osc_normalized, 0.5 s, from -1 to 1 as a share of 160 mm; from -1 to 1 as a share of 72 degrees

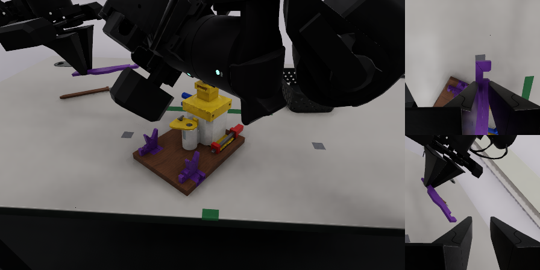R 205 75 231, 80 59 -9, 47 -52 71, 21. L 273 223 159, 2 -19 -98, 99 -10 4, 13. Camera -110 -2 301, 80 2 -60, 4 -100 2

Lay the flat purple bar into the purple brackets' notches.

[-0.003, 0.001, -0.006, -0.410, -0.294, 0.046, 0.49, -0.113, -0.201, 0.190, -0.037, 0.010, 0.152, 1.00]
